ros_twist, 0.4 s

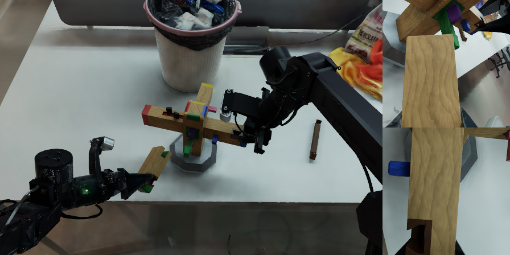R 400 -104 141, 7 35 -93, 98 -20 0, 32. L 280 126 128, 48 -80 -37, -34 -56 76, 44. Camera -2 12 716, 58 2 -81, 6 -100 2

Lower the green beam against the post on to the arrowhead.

right_twist: {linear: {x: 0.000, y: 0.000, z: 0.000}, angular: {x: 0.00, y: 0.00, z: 0.00}}
right_gripper: {position: 0.018}
left_twist: {linear: {x: 0.013, y: -0.063, z: 0.058}, angular: {x: -0.60, y: 0.33, z: 0.18}}
left_gripper: {position: 0.030}
